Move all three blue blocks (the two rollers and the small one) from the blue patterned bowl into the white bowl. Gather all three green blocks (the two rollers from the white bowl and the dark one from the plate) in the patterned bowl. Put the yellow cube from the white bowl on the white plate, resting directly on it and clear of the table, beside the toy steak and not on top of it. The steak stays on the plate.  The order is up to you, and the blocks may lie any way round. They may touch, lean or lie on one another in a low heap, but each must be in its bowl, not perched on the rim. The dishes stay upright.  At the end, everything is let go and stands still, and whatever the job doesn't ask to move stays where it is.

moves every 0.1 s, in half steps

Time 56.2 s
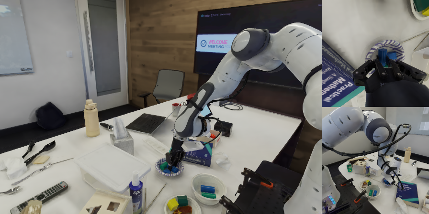C519 R519653447479596483425474439029e586499414

R522404490498496497490
R537374480499480498490
R550356463500466500490
R574364439505442502490
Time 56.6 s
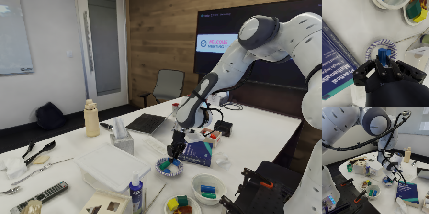C519 R521640447480597484432474431029e590490411

R590382418510426501490
R602416400513410499490
R605444389517402498490
R603464388519396497490
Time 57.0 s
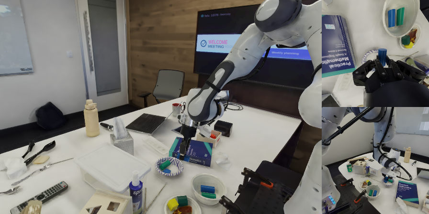C519 R532631437486598483469479407029e597477405

R597472389521396497490
R590476398525398495490
R591476404527400494490
R583476415526410493490
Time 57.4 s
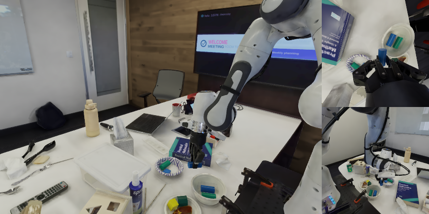C519 R544631423494599489520490402029e597471400

R574474423526420493490
R556482439521438493490
R543492453516454496490
R526506469510474497490
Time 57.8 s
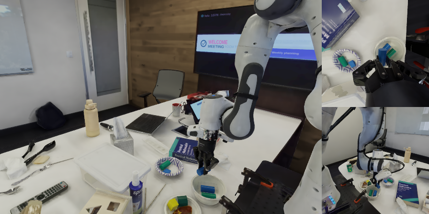C519 R551632416500600497551498414029e589467395

R516518480506488499490
R507526484
R502532487
R498530492
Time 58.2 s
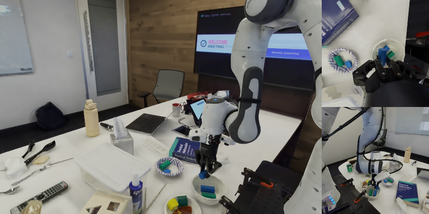C519 R553635414501600500555499416029e583469394

R497524495
R497516495
R497508495
R497502495
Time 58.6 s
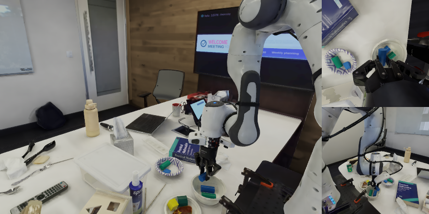C519 R553638414501600500555499416029e580471395

R497498495
R497498495
R499498494
R499498494
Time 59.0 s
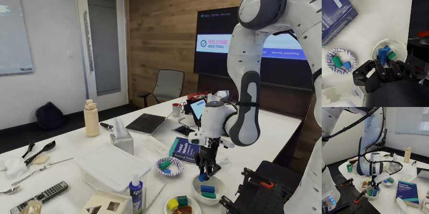C519 R553637414500600500554499416029e580471395

hold
hold
hold
hold
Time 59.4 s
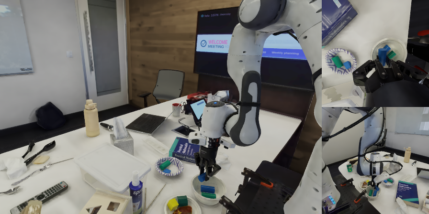C519 R553637413500600500553500415029e579472396

hold
R501504497
R500510496
R499520494
R499528494
R496534497
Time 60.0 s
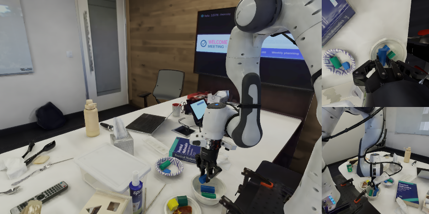C519 R553639412499600499553500415029e577473396

R494538501
R493538504
R494536506
R494528506
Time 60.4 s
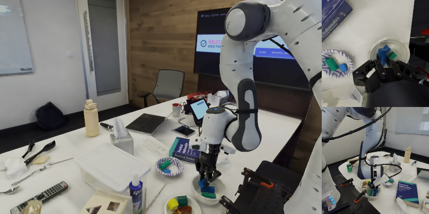C519 R553643412500600499553499415029e571478396

R495522507
R495514507502500499514
R495508507502500499506
R497504506502500499506
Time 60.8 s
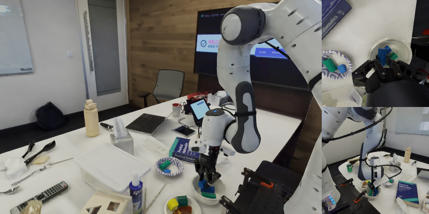C519 R553646412500600499553499415035e568480396

R496504505
R496504505
R496504505
R496504505
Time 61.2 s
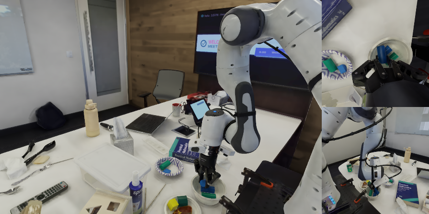C519 R553646412500600499554499416035e567480396

R497502504
hold
hold
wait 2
R505484493497500499500
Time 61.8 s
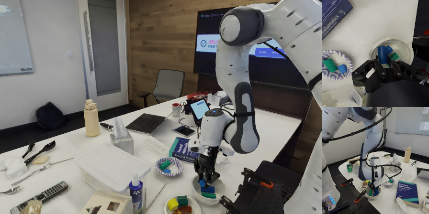C519 R553646412500600499554499416035e568480396

R512470484
R503446480496504497517e578438496
R497422479498506497517e591416482
R463418461500522496514
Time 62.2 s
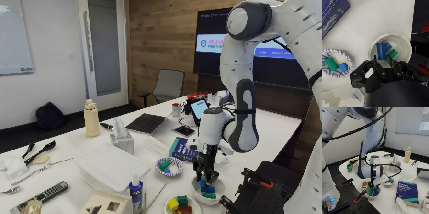C519 R550643411499600497549498413049e572477396

R435422445503534496505
R410444424502546495500
R392464409502554495500
R401486416501552493500
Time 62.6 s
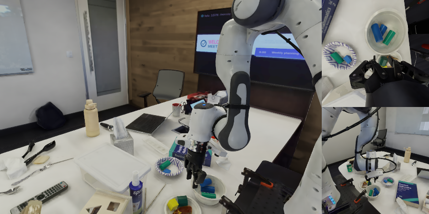C519 R534636401497600498527499404051e569471389

R417504429502546492500
R454520459502530492500
R482534485503518494500
R504544503502508495500
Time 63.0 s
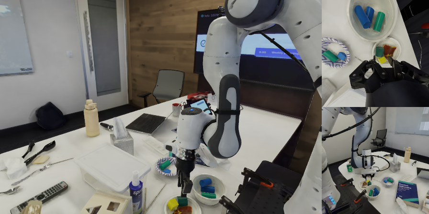C519 R525638393499600499512499401051e560473382

R509548509
R505538509
R501528506
R499516503
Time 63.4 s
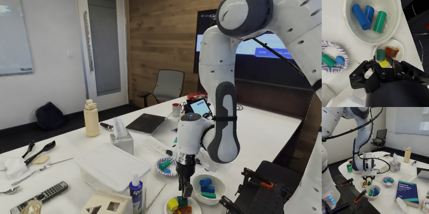C519 R526644394500600499511499401051e556477383

R498508501
hold
hold
hold
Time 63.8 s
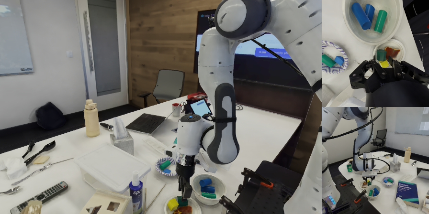C519 R526645394500600499511499401051e555478383

hold
R499506498
R499512498
R501524497
R501532497
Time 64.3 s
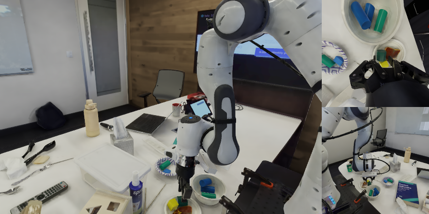C519 R526646394500600499511499401051e554480382

R501538497
R499540498
R498534501
R497526502
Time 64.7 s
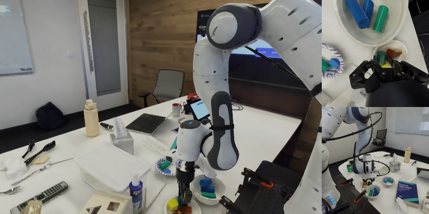C519 R527651394500600499511499401051e550484382

R497516502
R497508502
R498504501500500500460
R500502500500500500460
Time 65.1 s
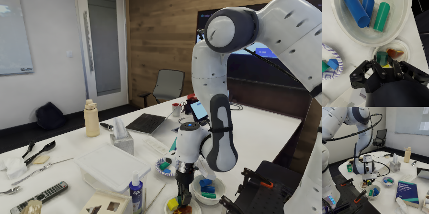C519 R526652394500600499511499401044e549486382

R500502500500500500460
R500500500500500500460
R509484495499500498462
R515468490498500497462
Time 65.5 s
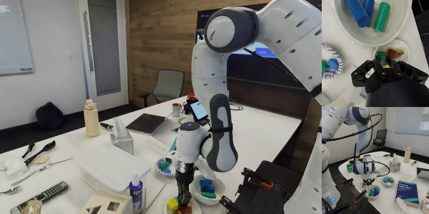C519 R526652394500600499511499401038e550485382

R515434490498500497461
R515404490
R515382503500502496490
R518370515500502496490
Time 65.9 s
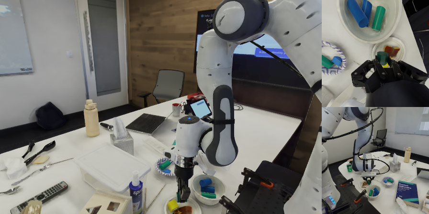C519 R525644393499600498508498400038e556478384

R519388556502512495490
R517412589502522495490
R514444625500534496490
R505468646501540497490
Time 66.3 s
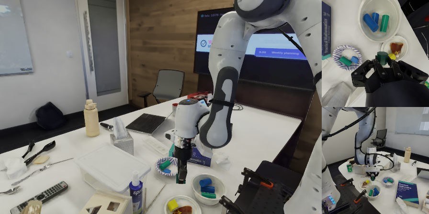C519 R525633408499600500492500400038e570470388

R495484660499544498490
R487494667499546498490
R480500658496544497490
R477506648496540497490
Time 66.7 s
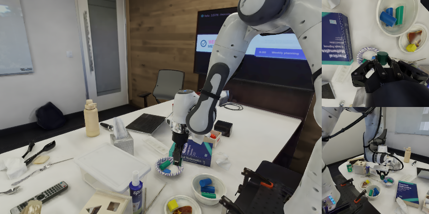C519 R523630433499600502466501406038e576472394

R478518617495532498490
R482528592495524498490
R489540554495514498490
R493548529495508498490
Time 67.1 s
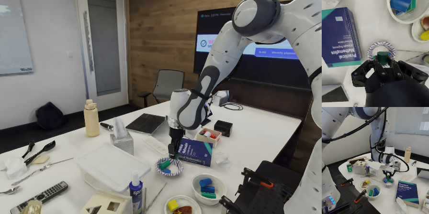C519 R521634446498600501455500411038e576479400

R497548511495504496490
R501542506e483536514
R502530508
R500518509
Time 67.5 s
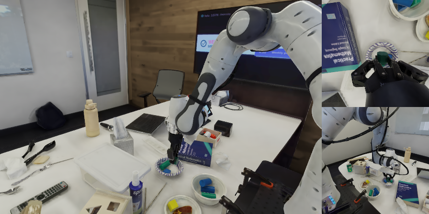C519 R521641446499600499453499412038e574485403

R499506510
R500498509
R503496510
R503494510
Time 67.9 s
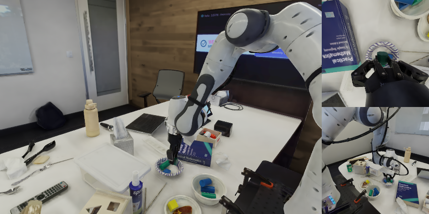C519 R520642447499600500453499412038e573486403

R504496507
R504496503
R502498499
R503498498
R503498498
R503498498
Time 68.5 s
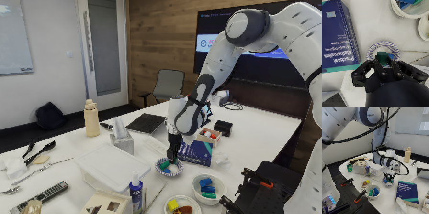C519 R521642448500600500453500412038e573486403

hold
hold
hold
hold
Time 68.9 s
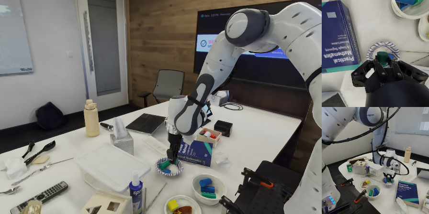C519 R521642447500600500453500412038e573486403

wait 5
R500502500
R502506499
R502506499
R500506500
R500506500
R500506500
R500506500
R500506500
R500506500
R500506500
R500506500
R499506498
R499504498
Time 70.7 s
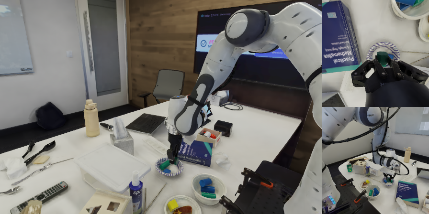C519 R521642447500600499454500411038e573486403

hold
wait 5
R497506504
R497512504
R497524504
